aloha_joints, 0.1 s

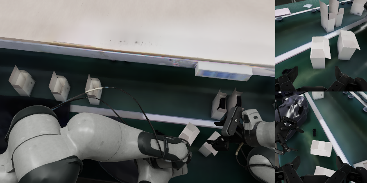R joints 45 -62 -72 -162 -34 135 -57, 378 -301 226, 23 52 -82, 91 -41 0, 89. L joints -18 19 -41 -136 123 148 -136, 333 -181 118, 63 -39 -67, -54 -84 -1, 89. Camera 47 -2 1130, 48 3 -88, 11 -99 2
[-0.306, 0.338, -0.715, -2.370, 2.155, 2.579, -2.365, 1.00, 0.789, -1.082, -1.260, -2.833, -0.591, 2.364, -0.996, 1.00]

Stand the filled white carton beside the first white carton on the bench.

done
